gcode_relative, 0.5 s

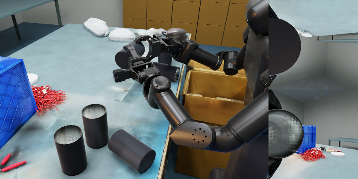R 595 -175 220, 86 52 -3, -1 -4 -100, 94. L 614 -120 215, 64 -77 -1, 6 3 100, 91. Camera 294 863 663, 23 -82 -53, -96 -27 -1

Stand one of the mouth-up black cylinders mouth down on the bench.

T1 G91 G1 X-19.8 Y-21.1 Z1.1 A-3.2 B1.1 C-0.1 S94.4
T2 G91 G1 X0.1 Y1.5 Z0.4 A3.4 B-0.4 C-0.1 S75.1
